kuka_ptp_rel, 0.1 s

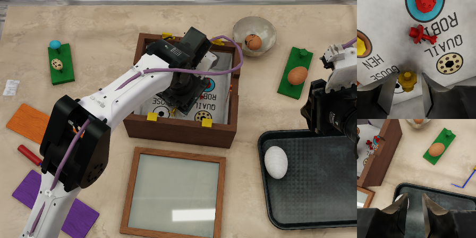R joints 2 61 54 -34 -10 -8, 305 -272 202, 74 19 -65, 25 -97 0, 25. L joints -38 138 119 -55 0 0, 396 1 31, 21 -16 -97, -60 -80 0, 43. Camera 0 2 855, 40 0 -92, -1 -100 0

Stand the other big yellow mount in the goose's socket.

R: GRIP(26.0)
L: PTP_REL {A1 -0.01, A2 0.29, A3 0.24, A4 0.03, A5 0.00, A6 -0.05}
L: GRIP(41.3)
